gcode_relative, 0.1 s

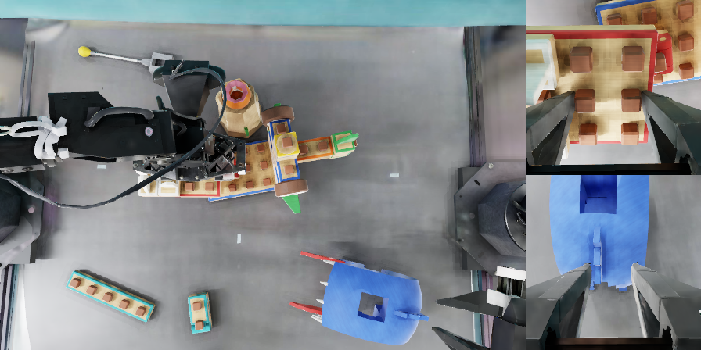R -129 -255 231, 8 50 -86, 98 -19 -2, 27. L 74 79 112, 0 2 -100, 2 -100 -2, 45. Camera -13 -23 721, 12 0 -99, 2 -100 0

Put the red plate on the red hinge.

T1 G91 G1 X-3.4 Y-1.3 Z-3.7 A0.3 B0.0 C-0.3 S26.8
T2 G91 G1 X0.3 Y-4.0 Z-1.2 A0.0 B0.0 C1.8 S0.0
